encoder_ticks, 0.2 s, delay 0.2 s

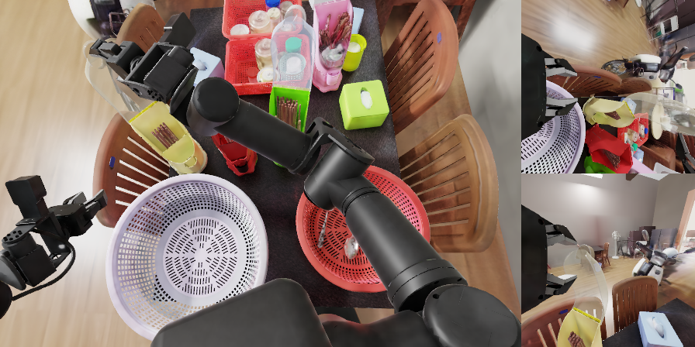R joints 120 -179 -137 -79 -129 -8 -49, 647 142 472, 69 63 -34, -26 -22 -94, 63. L joints -18 95 -26 -127 102 29 24, 452 323 301, 68 -18 -71, -26 -97 0, 47. Camera 131 -68 937, 34 -2 -94, -32 -94 -10
3410,14,494,1147,585,1960,1494,63,1843,3125,1749,604,3208,2380,2319,47

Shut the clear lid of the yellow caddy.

3158,7,808,1389,251,1909,1675,64,1843,3125,1749,604,3208,2380,2319,46
